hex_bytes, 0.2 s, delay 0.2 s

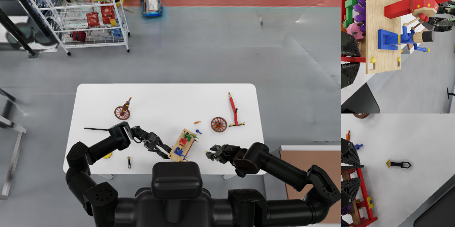R 200 1234 274, -38 88 30, -72 -8 -69, 22. L -12 1283 256, 75 50 -44, -51 0 -86, 8. Camera 1346, -1 93 37, 100 1 0

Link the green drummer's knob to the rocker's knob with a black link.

83C7E883A85699F851C21800800800800800800FFF
